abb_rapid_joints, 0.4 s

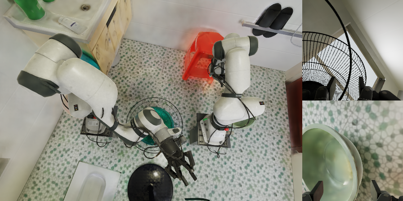R joints 12 60 -25 -114 -2 146 -124, 398 -633 261, -45 -34 -83, 73 39 -56, 77. L joints -72 -3 -39 -138 -142 117 5, -351 -148 848, -80 -58 15, 56 -63 54, 40. Camera -294 21 1514, 37 2 -93, 9 -100 2
T_ROB_R: MoveAbsJ [12.2,60.1,-25.0,-114.4,-2.3,145.8,-124.2], vmax, fine, tool0;
T_ROB_R: g_MoveTo 76.9;
T_ROB_L: MoveAbsJ [-71.6,-3.4,-38.9,-138.0,-142.3,117.0,5.4], vmax, fine, tool0;
T_ROB_L: g_MoveTo 40.3;

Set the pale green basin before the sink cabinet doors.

T_ROB_R: MoveAbsJ [11.8,68.5,-24.5,-114.5,-7.9,161.1,-125.8], vmax, fine, tool0;
T_ROB_R: g_MoveTo 71.7;
